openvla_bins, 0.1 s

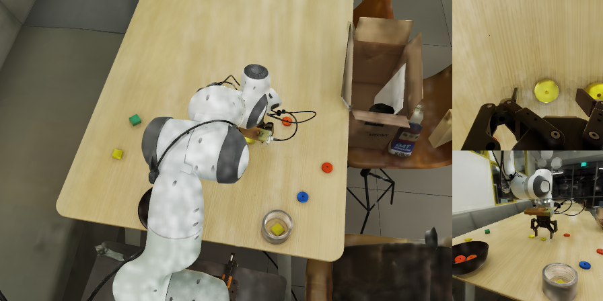R 83 -44 1530, -1 52 85, -94 -29 16, 88. Camera 1297, 0 -52 -85

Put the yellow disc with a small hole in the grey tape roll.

128 128 128 128 128 128 138
